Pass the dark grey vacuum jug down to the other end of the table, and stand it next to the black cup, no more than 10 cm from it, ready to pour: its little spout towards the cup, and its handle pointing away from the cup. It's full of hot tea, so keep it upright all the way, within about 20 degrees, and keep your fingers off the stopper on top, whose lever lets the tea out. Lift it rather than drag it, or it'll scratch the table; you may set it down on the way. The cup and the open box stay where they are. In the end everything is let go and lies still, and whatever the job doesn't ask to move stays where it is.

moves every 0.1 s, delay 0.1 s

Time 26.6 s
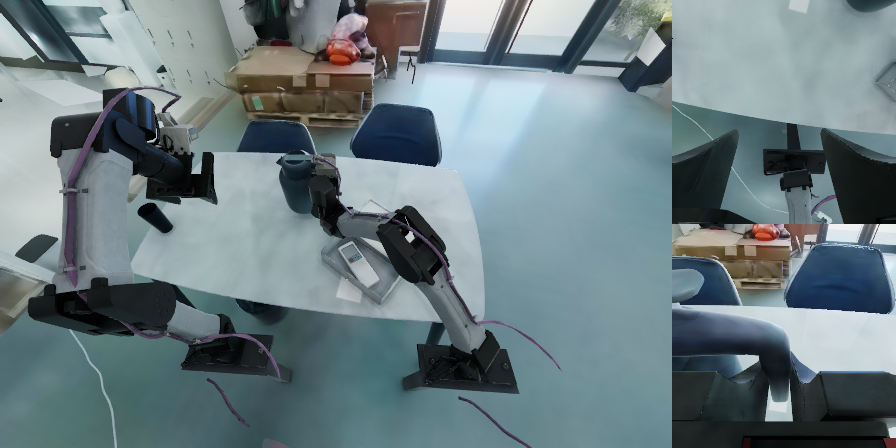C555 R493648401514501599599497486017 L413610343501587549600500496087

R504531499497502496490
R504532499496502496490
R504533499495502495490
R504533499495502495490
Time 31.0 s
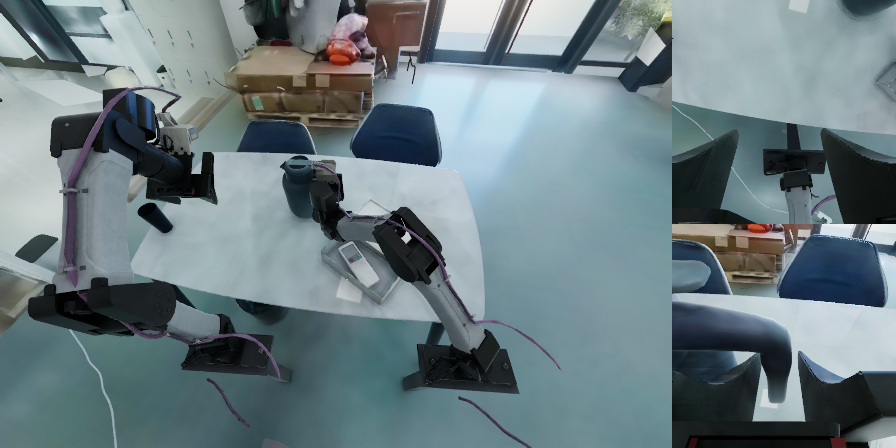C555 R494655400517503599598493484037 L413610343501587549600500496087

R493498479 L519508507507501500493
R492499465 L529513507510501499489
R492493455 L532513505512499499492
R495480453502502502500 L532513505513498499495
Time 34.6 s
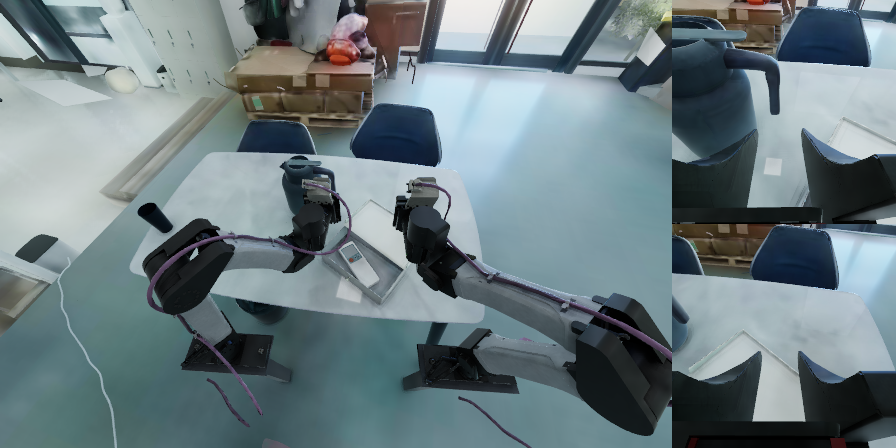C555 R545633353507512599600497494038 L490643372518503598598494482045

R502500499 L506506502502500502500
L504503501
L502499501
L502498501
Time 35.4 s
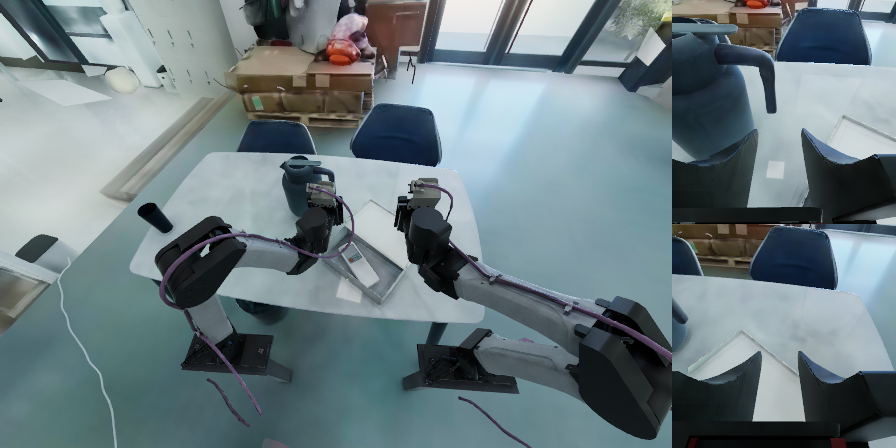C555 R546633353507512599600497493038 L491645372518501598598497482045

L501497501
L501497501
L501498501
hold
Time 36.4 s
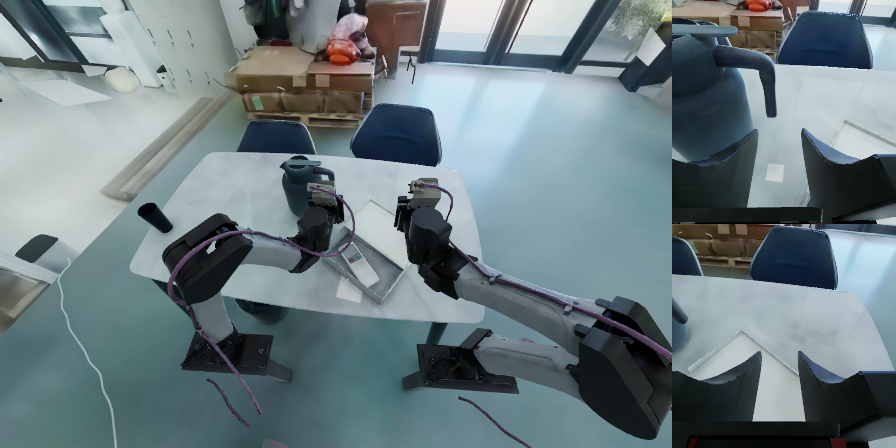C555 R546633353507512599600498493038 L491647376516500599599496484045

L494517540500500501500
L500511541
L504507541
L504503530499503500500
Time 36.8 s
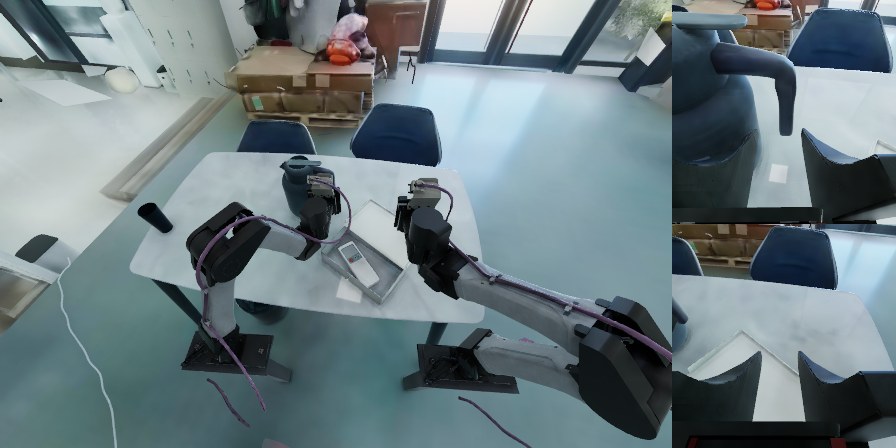C555 R546633353507512599600498493038 L489652389513500599599496487045

L503504524498503501491
L504504523499503501491
L504504523499502501495
L502507520498502501500
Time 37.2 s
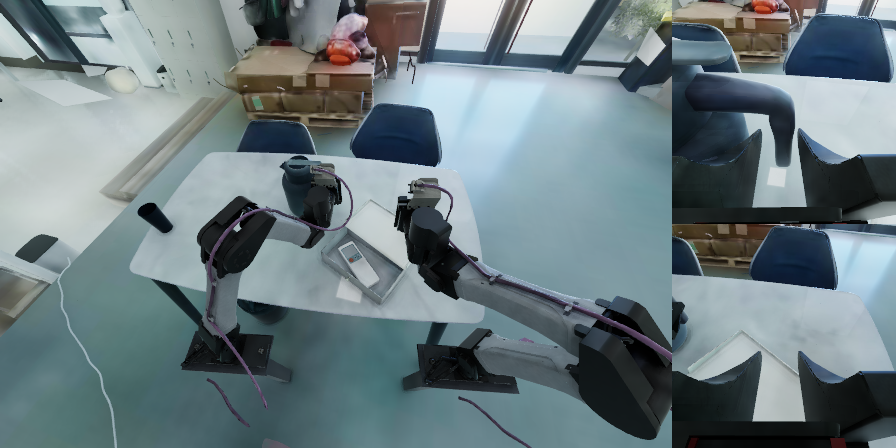C555 R546633353507512599600498493038 L491651398514499599599496486037

L500506512498502501490
L499505507499502501490
L498505503498501501495
L497506503
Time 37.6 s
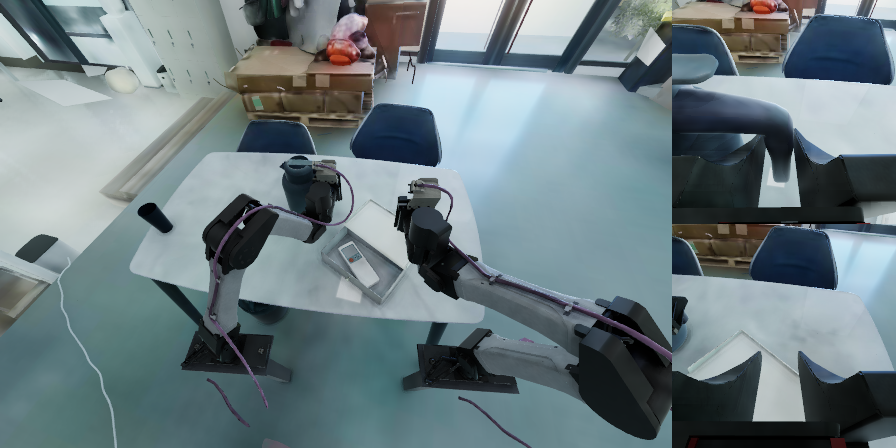C555 R546633353507512599600498493038 L491652401515499599599496485028

L497505503
L497505503
L497504502499501501473
L498503501499501500473
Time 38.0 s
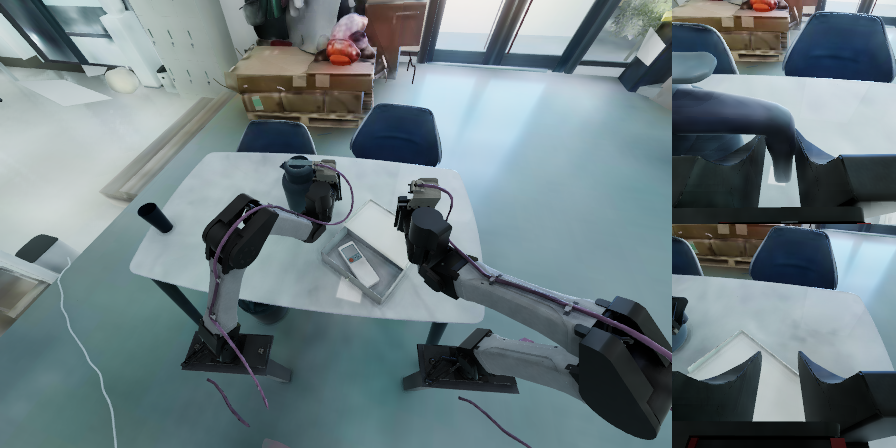C555 R546633353507512599600498493038 L491652402515500599599496485022

L497503501499500500484
L496503501499499500484
L497503501499499500484
L497502501
L497501501
L498497500
L498493500
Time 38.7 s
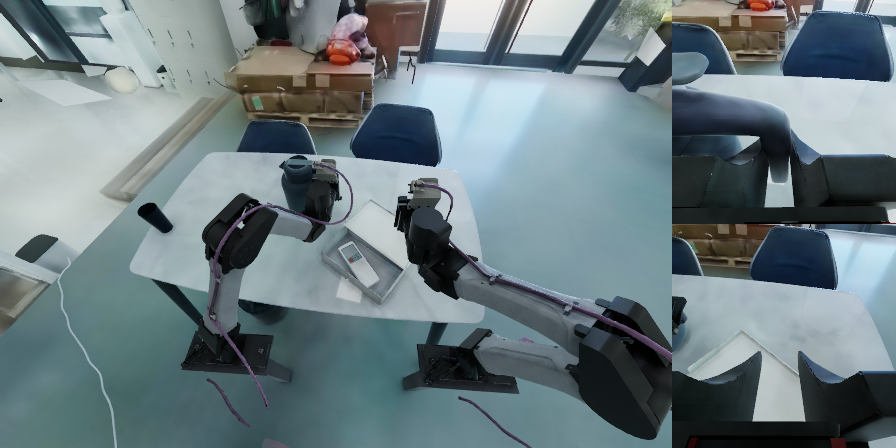C555 R546633353507512599600498493038 L491652402516500599599496484018

L499483499
L500475498
L500474498
L500474498504500500490
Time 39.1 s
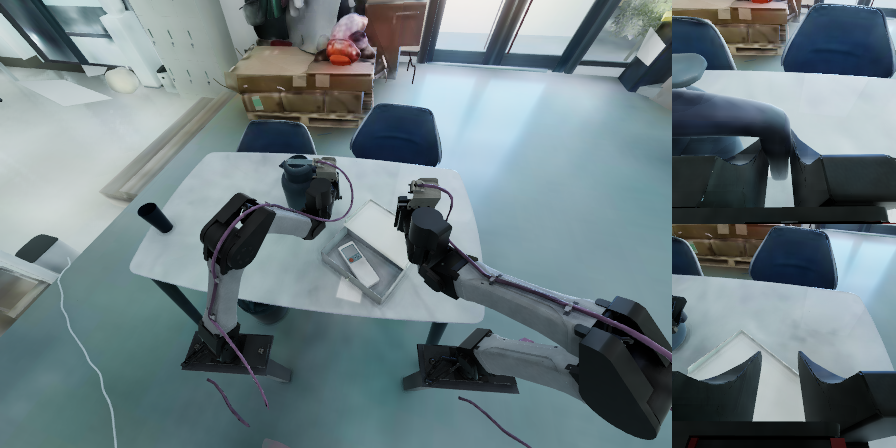C555 R546633353507512599600498493038 L491653402516505599599496484018

L500474499505500500490
L500474499505500500490
L500474498505500500490
L500474499505500500490
L500475499505500500490
L500475499505500500490
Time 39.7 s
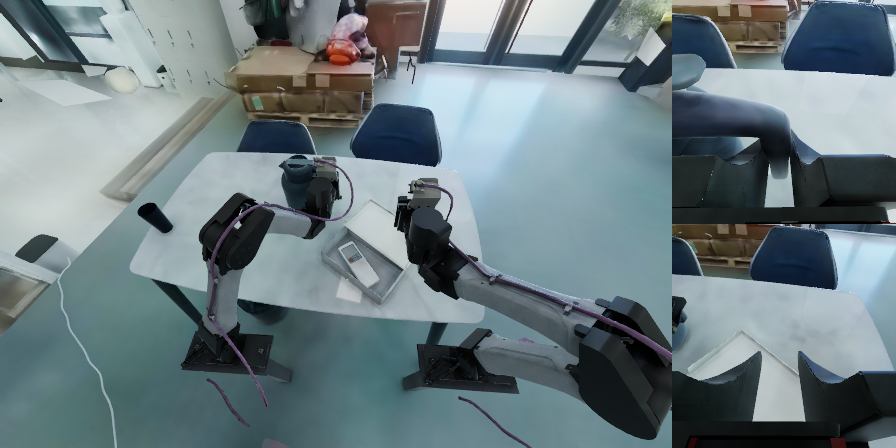C555 R546633353507512599600498493038 L491653402516506599599496484018

L501476499505500499490
L501476499505500499490
L501477499505500499490
L501478499505500499490
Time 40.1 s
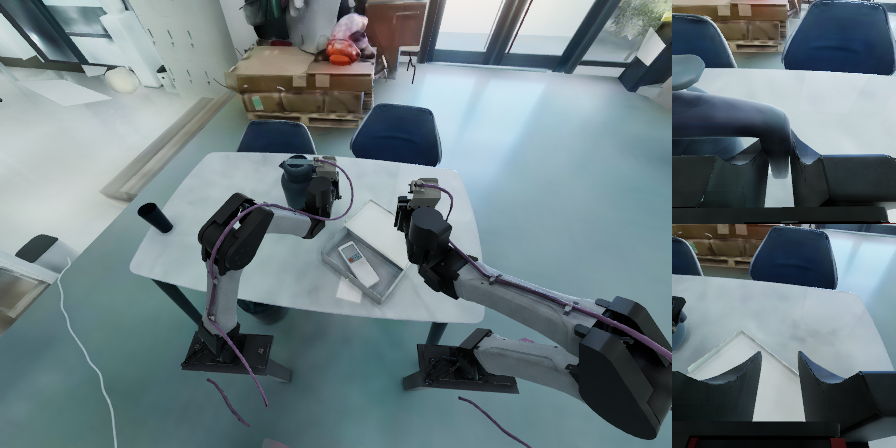C555 R546633353507512599600498493038 L491652402516506599599497484018

L501482499504500500490
L501489500503500500490
L501496500
hold
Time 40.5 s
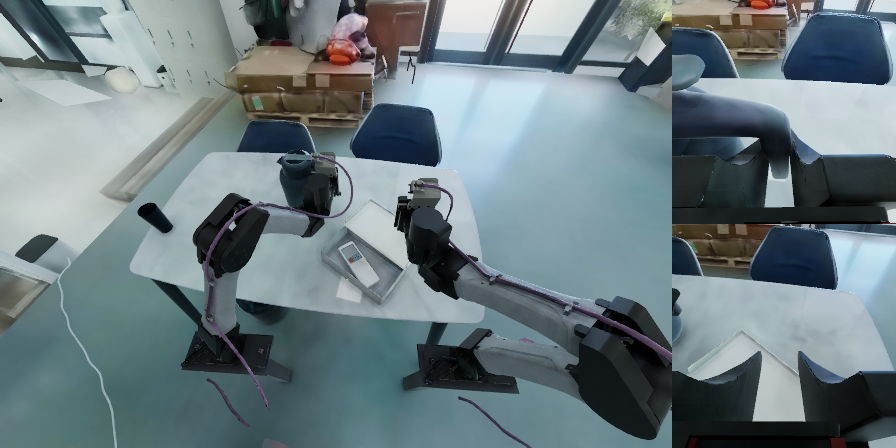C555 R546633353507512599600498493038 L491647402516502599599497484018

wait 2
L501502500
L501502500
L500502501
L500502501
L501502500
L501502500
L501502501
L499493499
L498483498
L485476497500499500490
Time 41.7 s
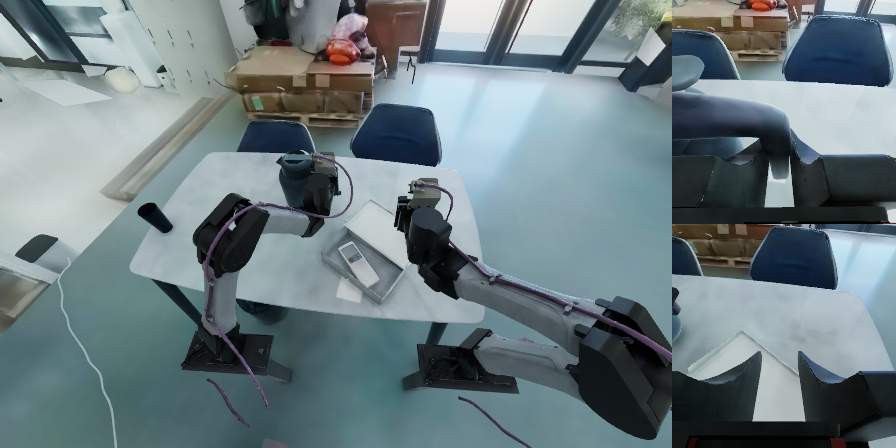C555 R546633353507512599600498493038 L491647402515502599599497485018

L472466497502498499490
L472466497503498498490
L462477498502497499490
L458492497499497501490
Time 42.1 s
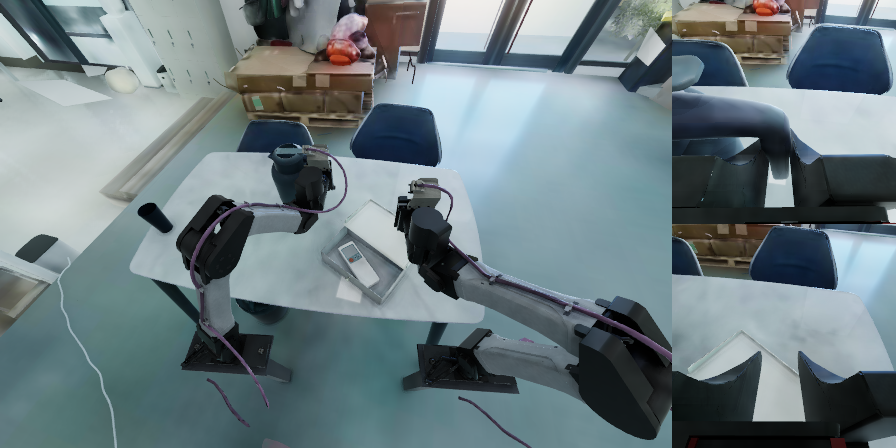C555 R546633353507512599600498493038 L485637401513500599599496487018

L461504495497498502490
L461505495497498501490
L461502494
L466499494499500500490
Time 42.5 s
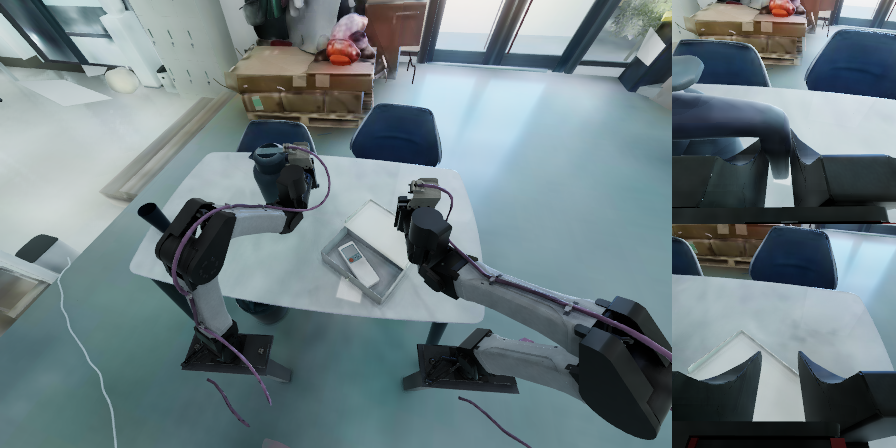C555 R546633353507512599600498493038 L471637401507501600600497493018

L464498495
L463499495500500500490
L467501495
L465501495499500500490
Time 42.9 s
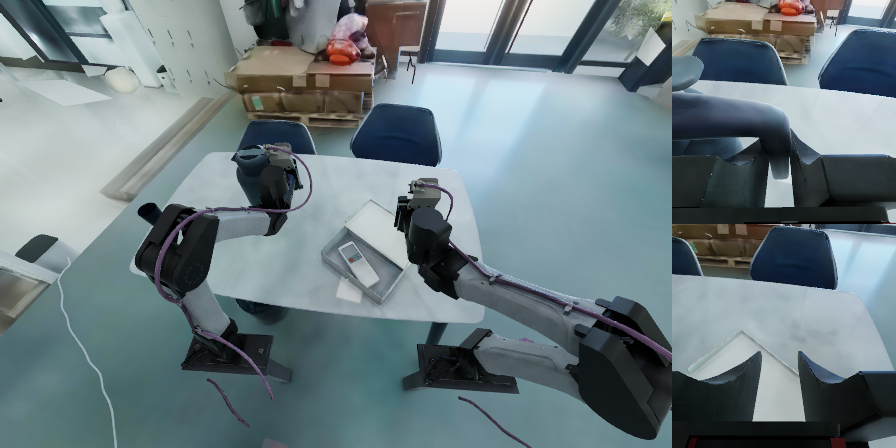C555 R546633353507512599600498493038 L458636399504501600600497496018

L464501494499500500490
L468500495
L465501495500500500490
L464503495500500500490
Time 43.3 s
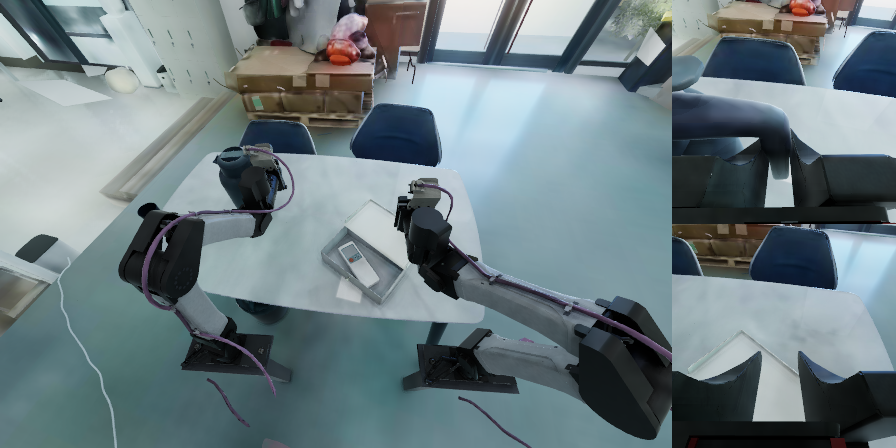C555 R546633353507512599600498493038 L445635399500501600600496500018

L468504494
L466504494499500500490
L465502494500500500490
L469500495
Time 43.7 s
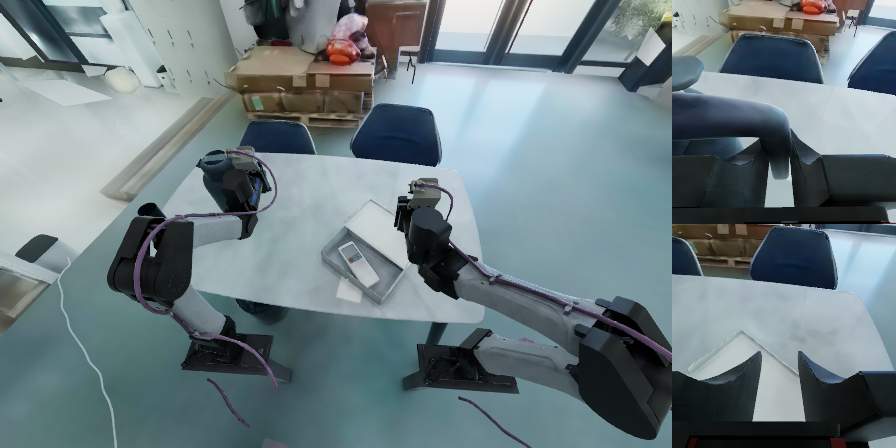C555 R546633353507512599600498493038 L432637397496502600600496504018

L467501495501501500490
L466502495500501500490
L470503495
L468503494500501500490
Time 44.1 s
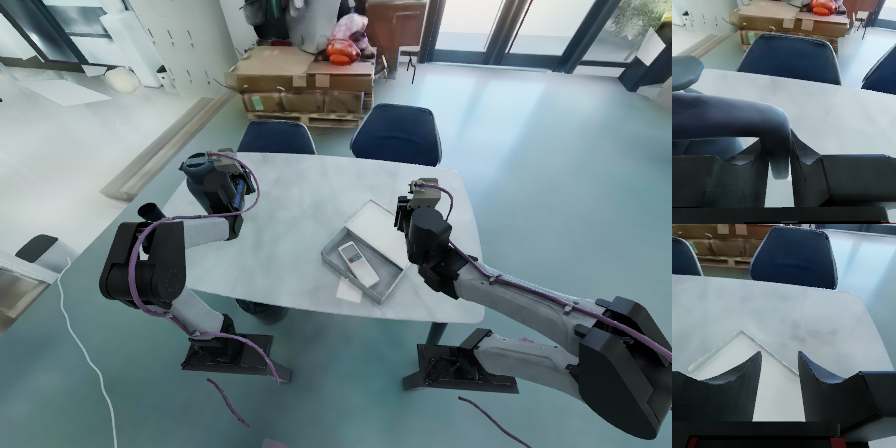C555 R546633353507512599600498493038 L419637396493502600600496507018

L467505494500501500490
L471505495
L469509495501501500490
L470515496501501500490
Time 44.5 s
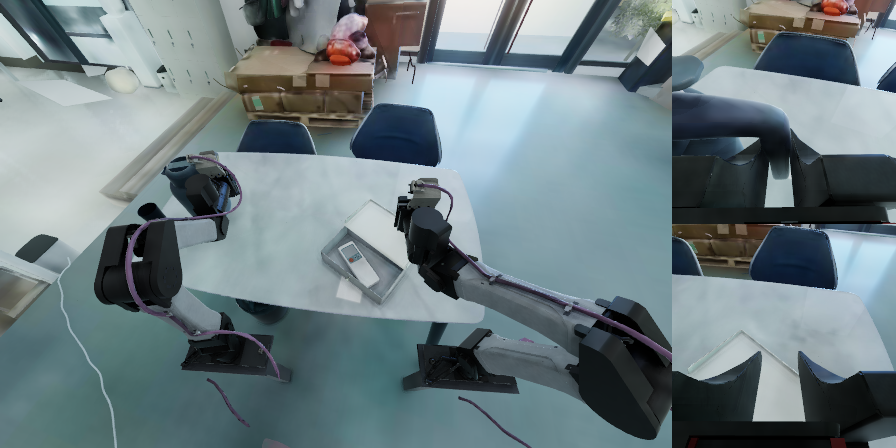C555 R546633353507512599600498493038 L406638395489502599599496511018

L474521497
L483535499496502499490
L492545500494503498490
L498548500493504498490
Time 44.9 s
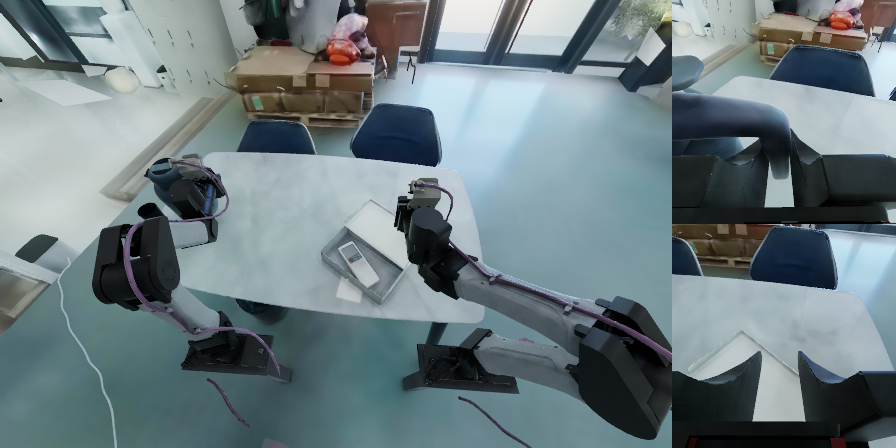C555 R546633353507512599600498493038 L396637394486496599599496514018

L501541499494504498490
L500534499495503498490
L500528500497502499490
L500528500497502499490
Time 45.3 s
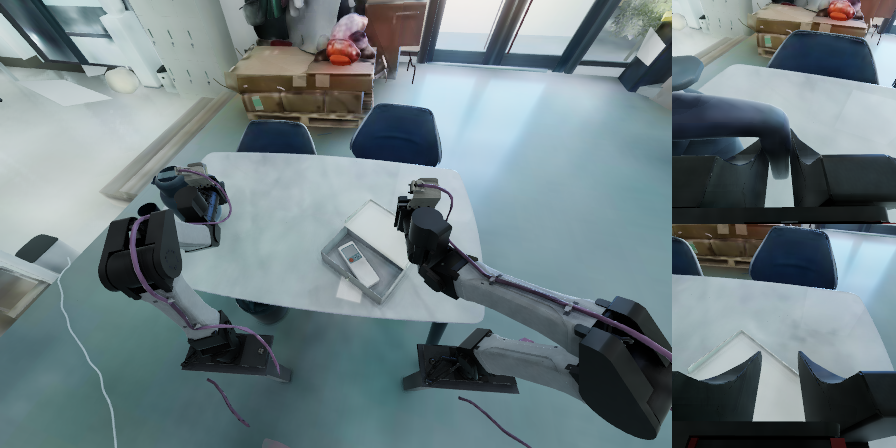C555 R546633353507512599600498493038 L396645394488498599599496512018

L500530499496502498490
L500530498495502498490
L500529498495502498490
L500528498495502498490
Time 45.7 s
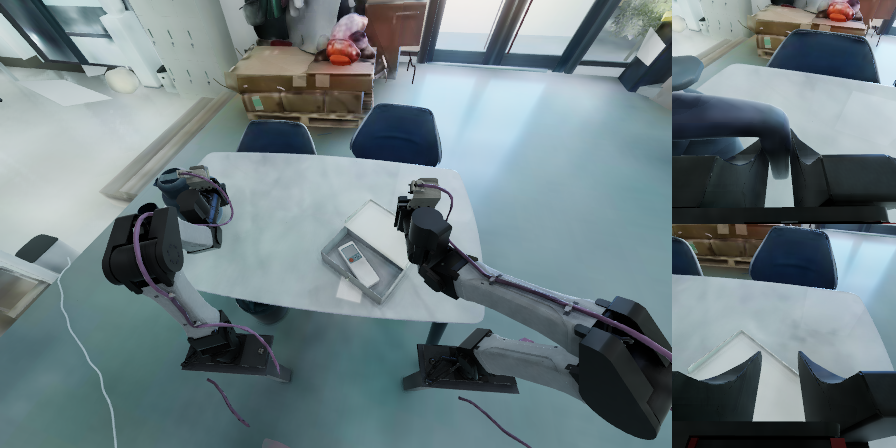C555 R546633353507512599600498493038 L396647394488498599599496512018

L500528498496502498490
L501527498496502498490
L500525497495501498490
L501523497495501498490
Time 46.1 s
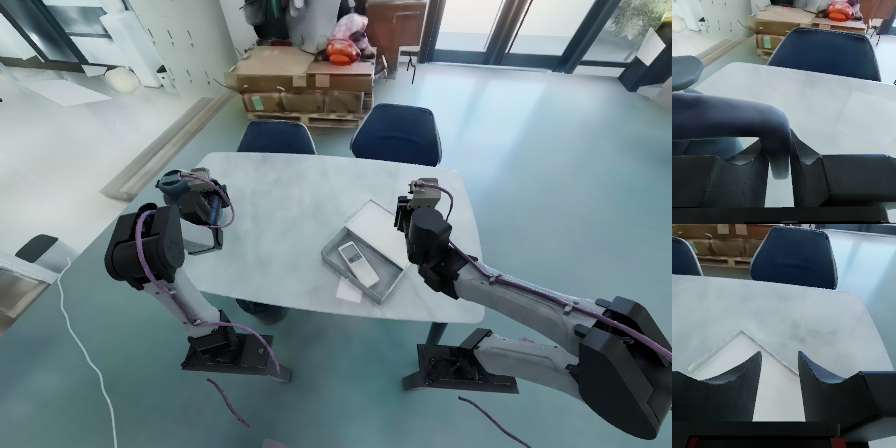C555 R546633353507512599600498493038 L396649394488498599599496511018

L501520498496501498490
L500520498496501498490
L500520498496501498490
L501518497496501498490
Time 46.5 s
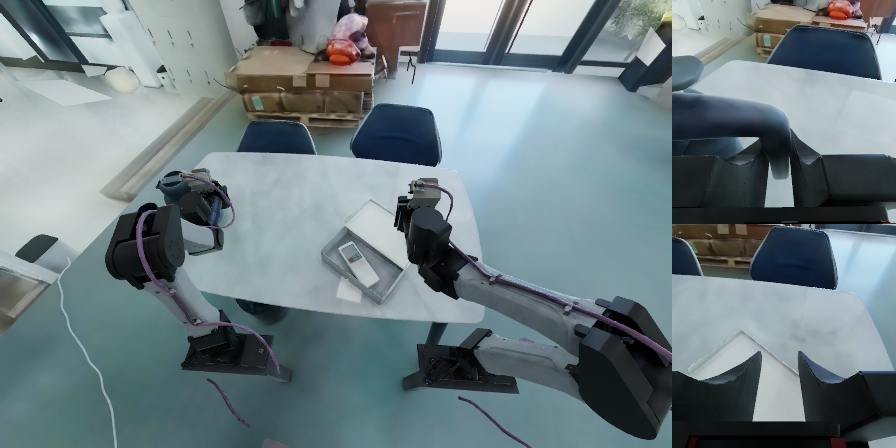C555 R546633353507512599600498493038 L396651394489499599599496511018

L501512498497501499490
L500511498497501498490
L500511498497501498490
L500510498498500498490
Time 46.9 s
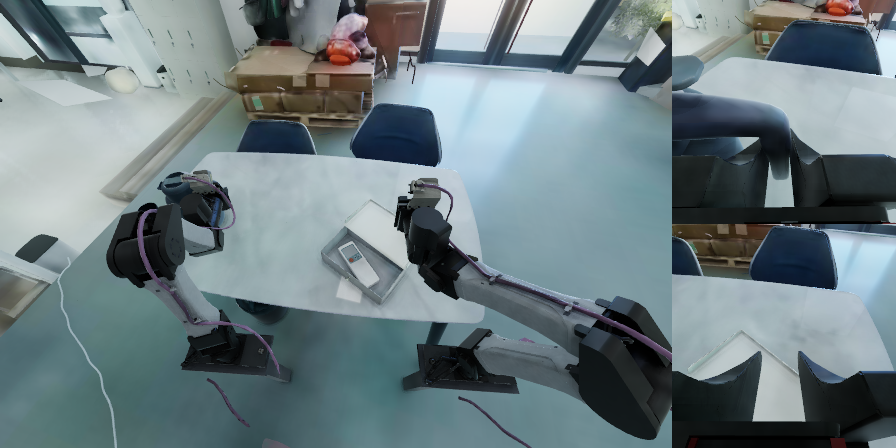C555 R546633353507512599600498493038 L396652394490499599599497510018

L500510498498500498490
L500509498497500498490
L500509498497500497490
L500509499497499498490
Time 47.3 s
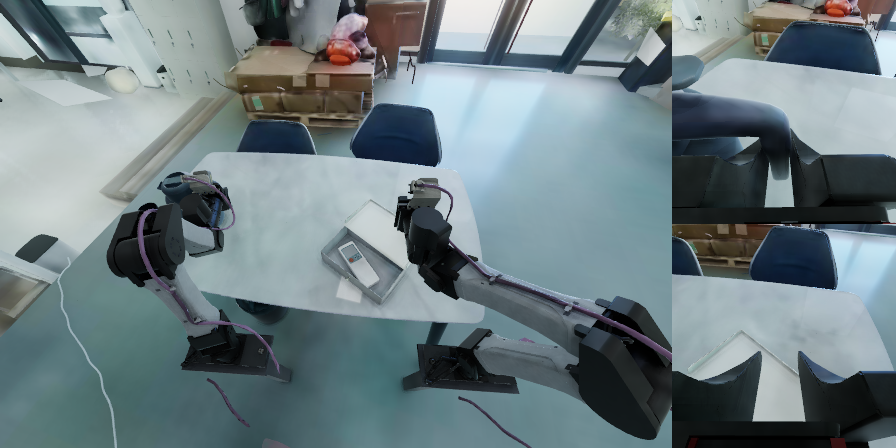C555 R546633353507512599600498493038 L396652394490499600599497510018

L500508499498499498490
L500508499498499498490
L500508499498500498490
L501508499498500498490
L500508499498500498490
L500507499498500498490
L500506499
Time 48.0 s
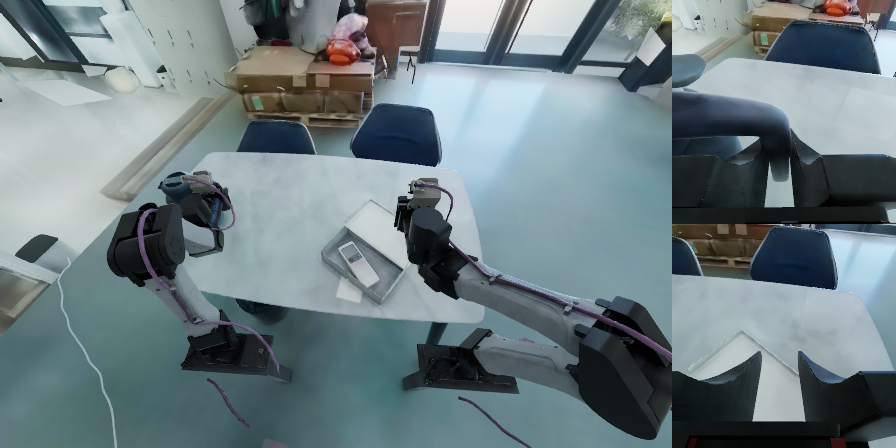C555 R546633353507512599600498493038 L396652394491499600600497509018

L500505499
L500504499
L500504499
L500504499
L500504499
L500504499
L500504499
L500504499
L500504499
L500504499
L500504499499499499522
L500504499499499499522
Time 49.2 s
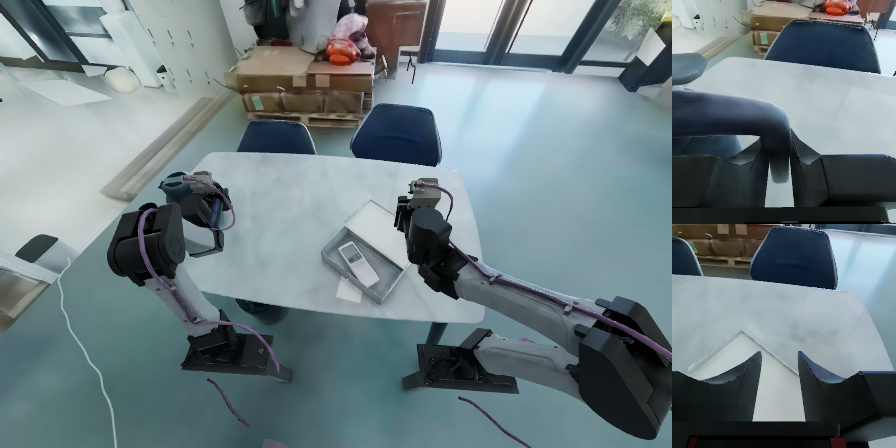C555 R546633353507512599600498493038 L396653394491500600600497509019

L500502499499499499517
L500487503504500502500
L500483504505501503500
L500483504505501503500
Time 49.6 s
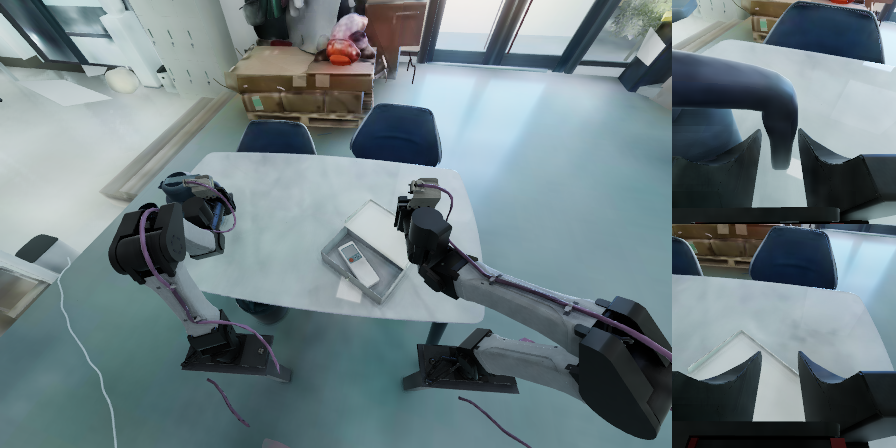C555 R546633353507512599600498493038 L396658393490505599599493511038

L501483496504501503500
L501483489504501503500
L502484474503501503500
L503487462502500502500
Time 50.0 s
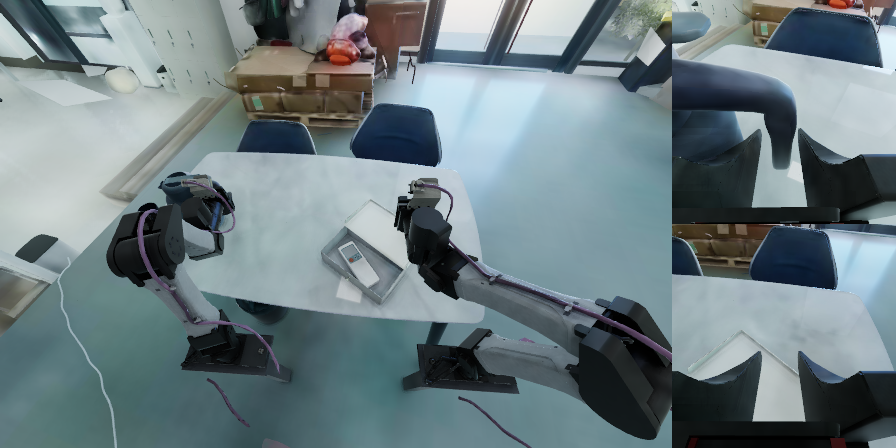C555 R546633353507512599600498493038 L396656391489503599599494511038

L504490472
L507488475502502502500
L508488476501503502500
L508487474501503502500
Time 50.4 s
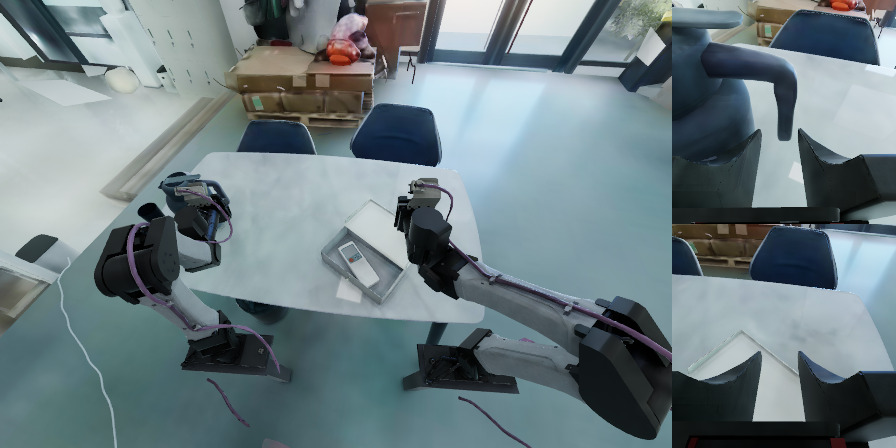C555 R546633353507512599600498493038 L396653381487502599599494513038

L507488479501503502500
L509484482
L512477483
L510477489501502502500
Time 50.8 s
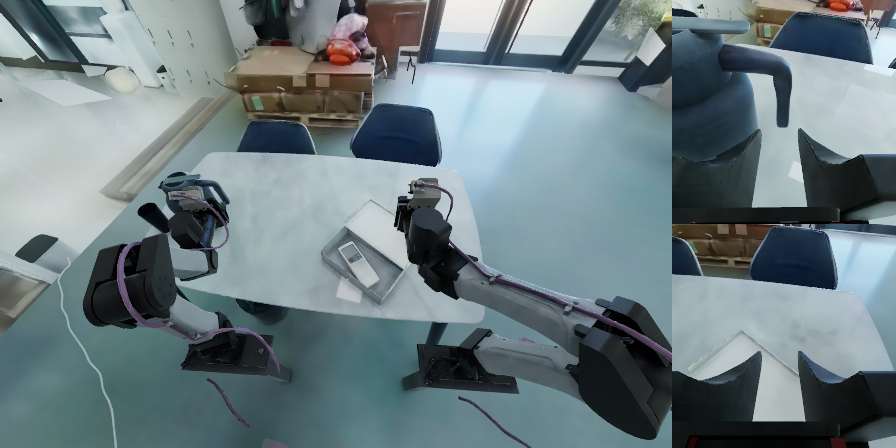C555 R546633353507512599600498493038 L398649374488503599599494512038

L507484495503502502500
L505500498
L505505499
L505505499
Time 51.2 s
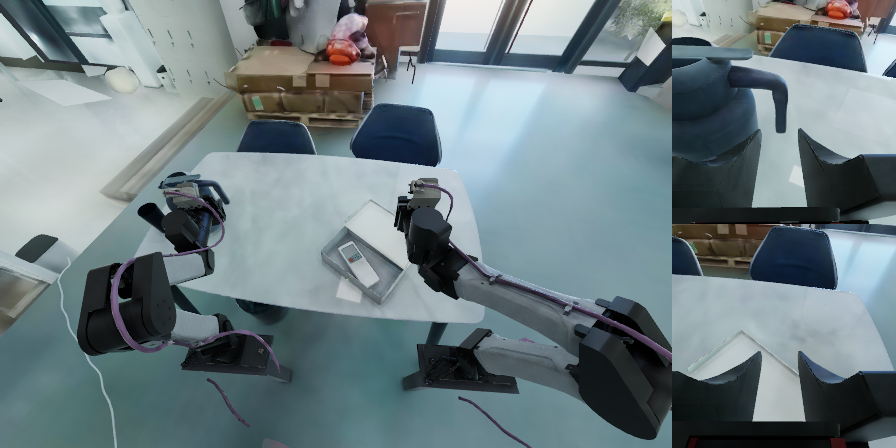C555 R546633353507512599600498493038 L398643372488499599599495512038

L505505498
L505505498
L504503499
L503501500
hold
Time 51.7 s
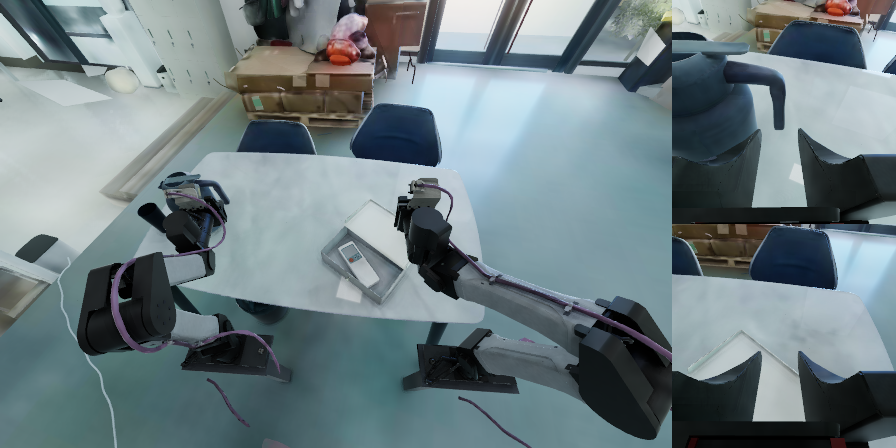C555 R546633353507512599600498493038 L399644372489501599599495511038

hold
hold
hold
hold
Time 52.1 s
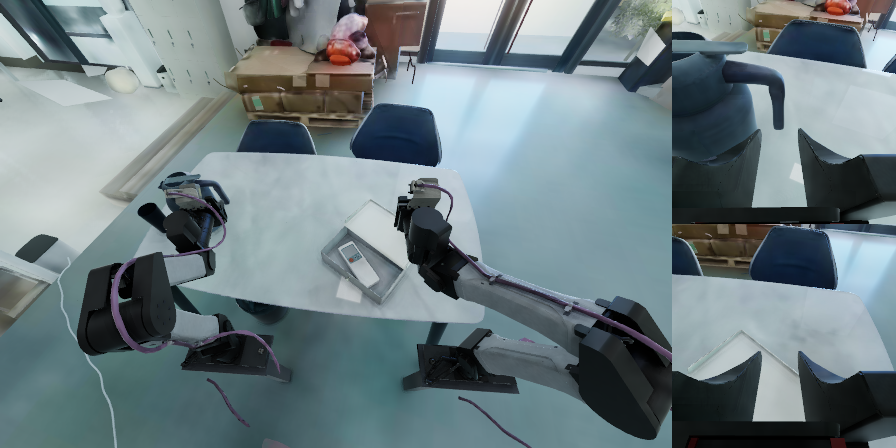C555 R546633353507512599600498493038 L399644372489501599599495511038

hold
hold
hold
hold
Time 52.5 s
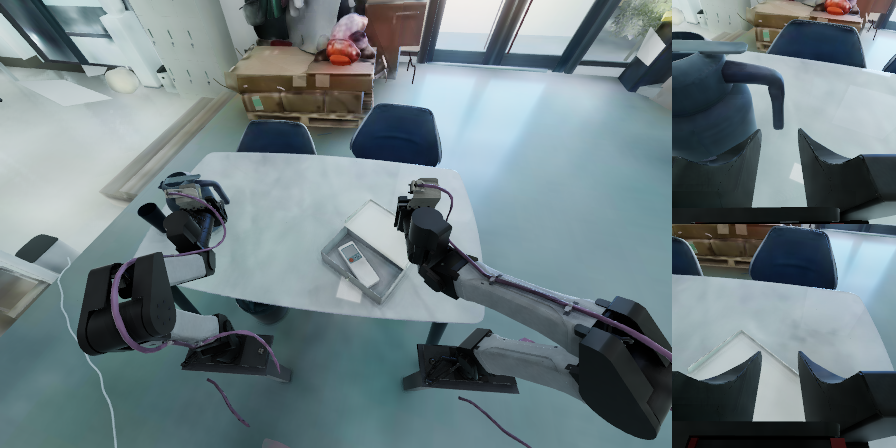C555 R546633353507512599600498493038 L399644372489501599599495511038

hold
hold
hold
hold
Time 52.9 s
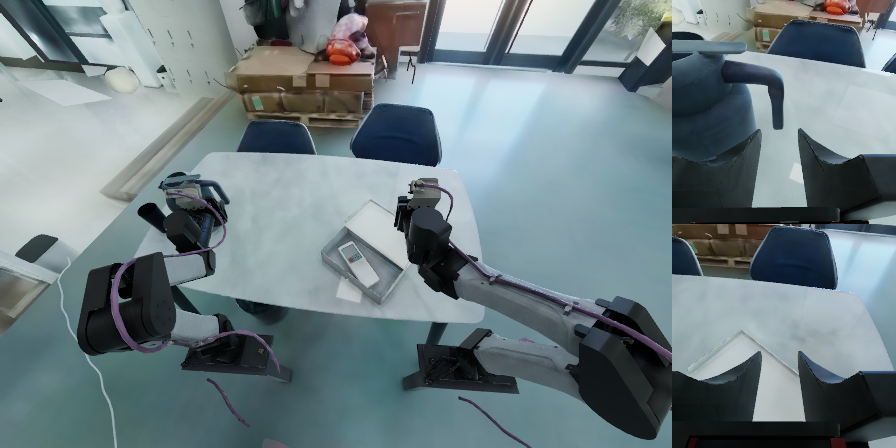C555 R546633353507512599600498493038 L399644372489501599599495511038

done
